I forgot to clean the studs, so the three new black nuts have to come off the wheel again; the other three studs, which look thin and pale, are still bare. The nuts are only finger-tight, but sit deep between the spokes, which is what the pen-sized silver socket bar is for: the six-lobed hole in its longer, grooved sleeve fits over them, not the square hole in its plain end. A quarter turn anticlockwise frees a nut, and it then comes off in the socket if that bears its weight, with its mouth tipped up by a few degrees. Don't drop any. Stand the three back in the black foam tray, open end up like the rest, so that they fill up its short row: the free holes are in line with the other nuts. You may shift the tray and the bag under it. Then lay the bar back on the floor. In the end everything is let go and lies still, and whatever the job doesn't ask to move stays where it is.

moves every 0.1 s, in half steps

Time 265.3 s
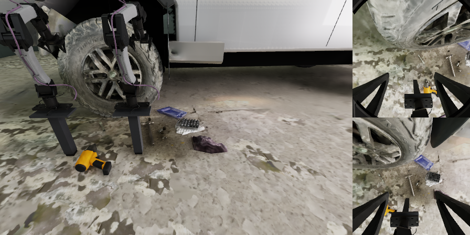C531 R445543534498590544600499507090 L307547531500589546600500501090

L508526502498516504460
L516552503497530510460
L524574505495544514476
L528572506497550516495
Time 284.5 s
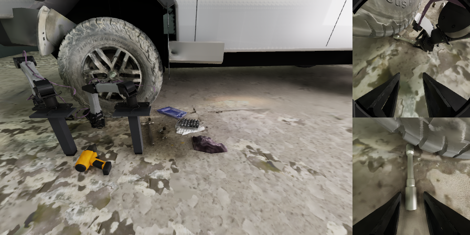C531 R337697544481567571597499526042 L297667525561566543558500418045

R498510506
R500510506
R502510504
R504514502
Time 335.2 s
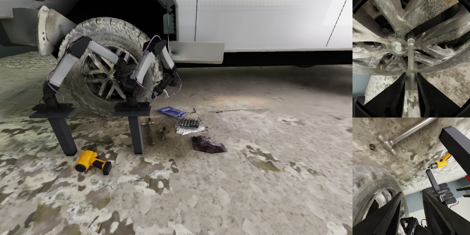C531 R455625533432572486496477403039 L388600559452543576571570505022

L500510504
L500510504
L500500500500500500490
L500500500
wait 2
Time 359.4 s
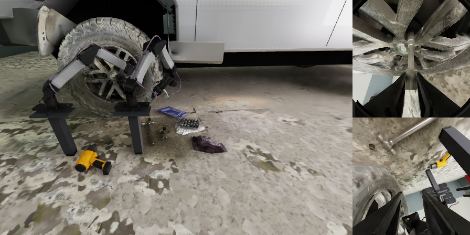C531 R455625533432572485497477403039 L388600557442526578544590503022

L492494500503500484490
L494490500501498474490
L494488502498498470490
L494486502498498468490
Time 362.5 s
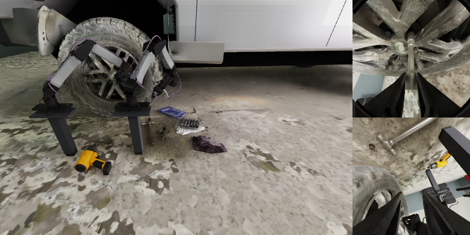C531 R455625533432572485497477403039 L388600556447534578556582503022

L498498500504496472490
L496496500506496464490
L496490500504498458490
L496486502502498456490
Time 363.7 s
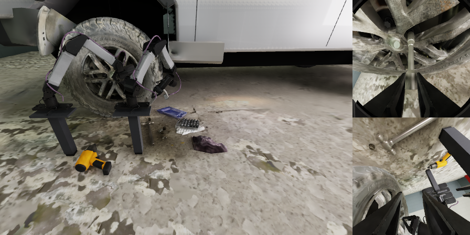C531 R455625533432572485497477403039 L388601556459544580580559508022

L495486510502498466490
L495486510502498466490
L495486510502498468490
L495486510502498468490
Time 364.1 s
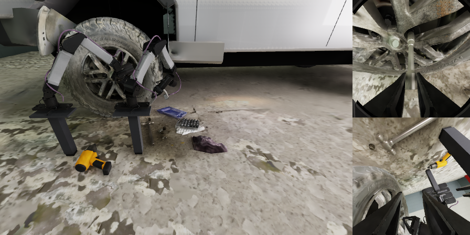C531 R455625533432572485497477403039 L388601555463547580585553508022

L497486510500498472490
L497486510501498476490
L497486510499498480490
L495486510499498482490
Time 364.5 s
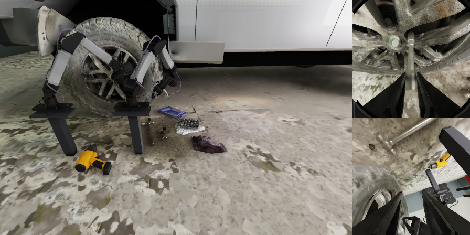C531 R455625533432572485497477403039 L388601555465548581587549508022

L497486510499498482490
L496486508499498482490
L500500500500500500490
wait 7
L500498504500498506490
L502500506499496512490
L502500508499496516490
L501500510499498518490
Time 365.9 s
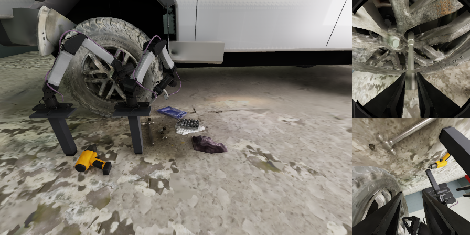C531 R455625533432572485497477403039 L388601556461546580583555509022

L499500512500498504490
L499500514502500494490
L499500516503500482490
L499500518505500476490
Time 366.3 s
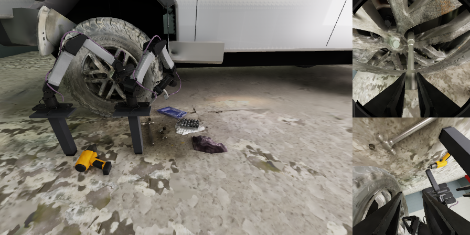C531 R455625533432572485497477403039 L389601556460545580582557509022

L499498520501500484490
L499496522498500494490
L499496522496500500490
L497496524496500502490
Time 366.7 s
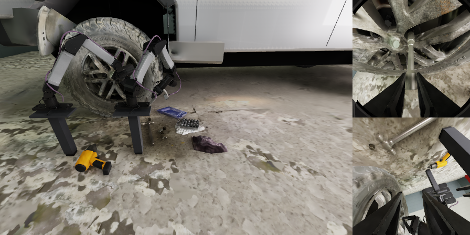C531 R455625533432572485497477403039 L388601556460544580582557509022

L499498524
L499498524
L499500524
L499500524
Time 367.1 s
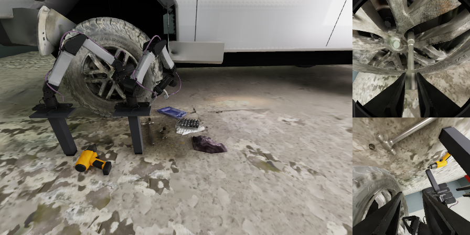C531 R455625533432572485497477403039 L388601556460545580581558508022

L499500522
L501500524
L501500524502498494490
L499500522
L499500522500498502490
L499500522499498510490
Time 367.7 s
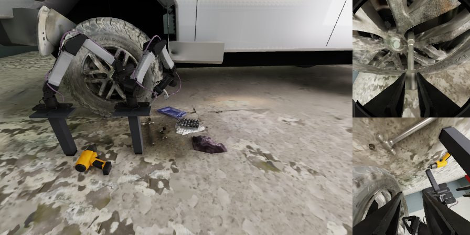C531 R455625533432572485497477403039 L388601556460545580581559508022

L499500522499498518490
L499502522499498520490
L499502522499498518490
L499500520499498516490
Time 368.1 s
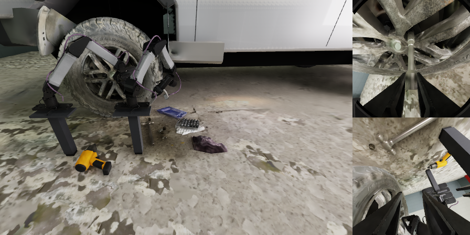C531 R455625533432572485497477403039 L388601558454540579573568508022

L497500518497498516490
L498498500495502522490
L498500496495502526490
L498500496495502526490
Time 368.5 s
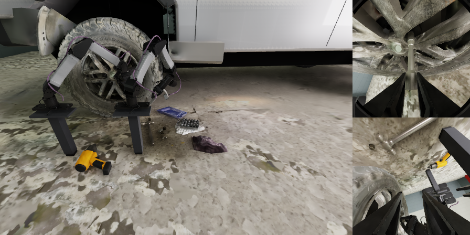C531 R455625533432572485497477403039 L388601559451538578568573508022

L496500496495502526490
L498500496495502522490
L498500496497502516490
L498500496497502512490
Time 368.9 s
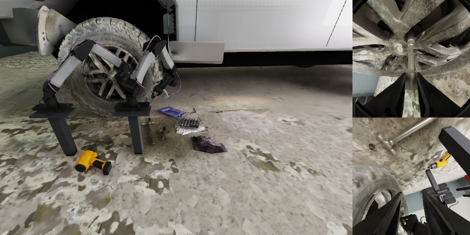C531 R455625533432572485497477403039 L388601559448535578562578507022

L498500496498502508490
L500500498498502508490
L498500498498502508490
L498500498498500508490
L500500498
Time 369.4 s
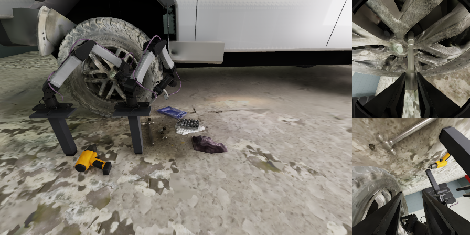C531 R455625533432572485497477403039 L388601559447534578561579507022

hold
hold
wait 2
L506504502503500482490
L514508505506502466490
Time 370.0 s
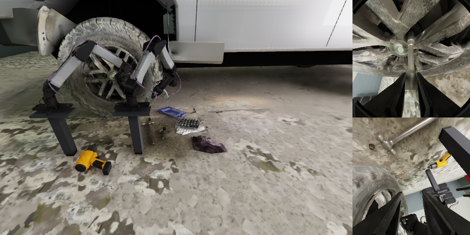C531 R455625533432572485497477403039 L388601559447533578560580507022

L516506505509502451490
L518498505507502438490
L520492505504502432490
L520490503504504430490
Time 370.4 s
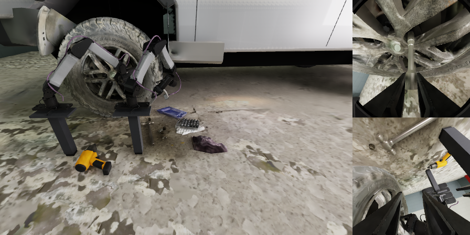C531 R455625533432572485497477403039 L388603559454538580575565512022

L520490503506504432490
L520488503508504431490
L522486503512504431490
L522486503514506429490
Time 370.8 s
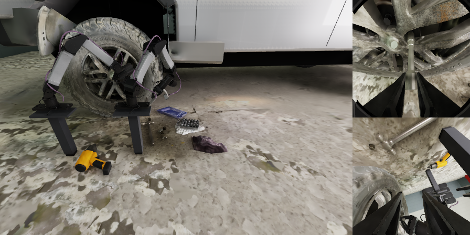C531 R455625533432572485497477403039 L389603559464544582587547513022

L522484501514506429490
L522482501516506429490
L522480501516506429490
L522478499516506429490
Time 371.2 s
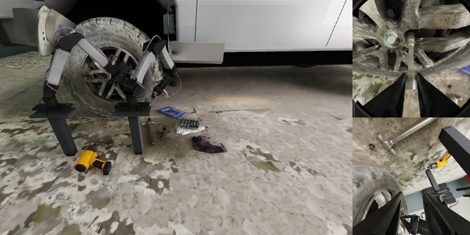C531 R455625533432572485497477403039 L389604557478546586597520514022

L520476499516508429490
L520474497514508429490
L518472497516508429490
L518470495516508429490
